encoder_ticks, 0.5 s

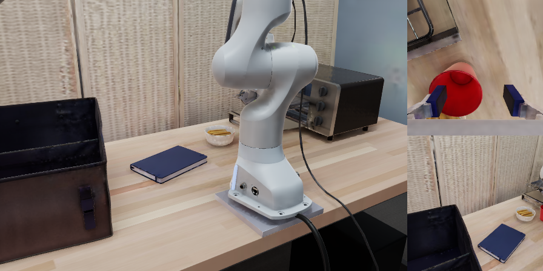R joints -23 3 -15 -161 2 164 -64, 287 -225 102, -1 1 -100, -94 34 1, 75. Camera -722 610 549, 80 -48 -36, -52 -86 0
1790,2086,1881,211,2071,3913,1323,75

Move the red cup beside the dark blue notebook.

1794,2093,1894,189,2141,3941,1267,75
